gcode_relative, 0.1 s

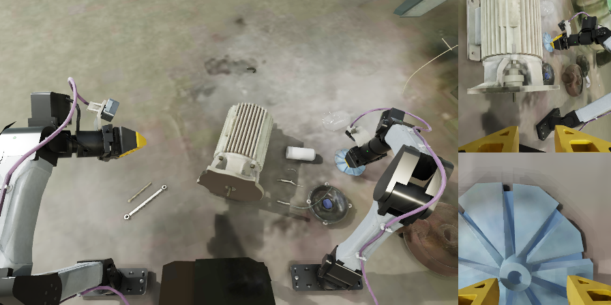R 372 -482 29, 13 4 -99, 35 -94 0, 39. L 288 183 322, 28 -83 -48, -19 -54 82, 19. Camera -26 -16 886, 45 -2 -89, -2 -100 1

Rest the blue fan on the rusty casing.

T1 G91 G1 X0.0 Y0.0 Z0.0 A0.0 B0.0 C0.0 S39.8
T2 G91 G1 X0.0 Y0.0 Z0.0 A-0.2 B0.2 C0.2 S18.9
